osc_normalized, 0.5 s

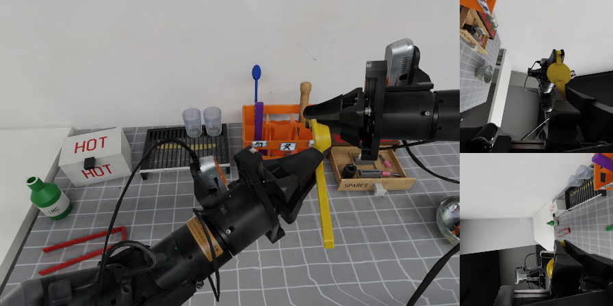R 294 -73 339, 32 91 -25, -8 -24 -97, 10. L 210 -50 340, 53 -83 18, 7 25 97, 15. Camera 11 35 589, 66 2 -75, 0 -100 -3

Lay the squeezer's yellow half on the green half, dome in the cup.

[0.001, -0.001, 0.006, 0.009, 0.007, -0.006, 0.51, 0.004, 0.000, -0.007, -0.008, -0.004, 0.002, 1.00]
